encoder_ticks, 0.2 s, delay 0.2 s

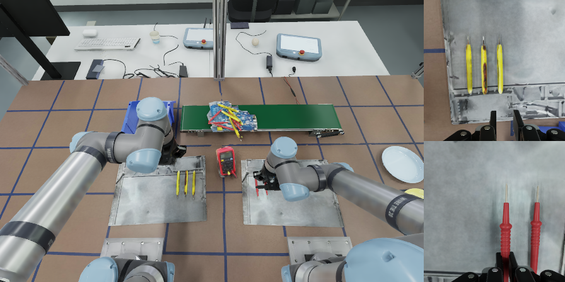R joints 98 -86 137 -141 -90 186, 357 -187 29, 0 0 -100, -3 100 0, 10. L joints -94 -83 -120 -68 90 175, 396 205 182, -1 0 -100, 0 100 0, 22. Camera 48 39 930, 50 1 -87, -1 -100 -1
3160,1073,3603,447,1022,4168,10,974,1108,686,1269,3077,4044,22

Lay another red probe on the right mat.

3160,1086,3608,431,1022,4166,24,974,1108,686,1269,3077,4044,22
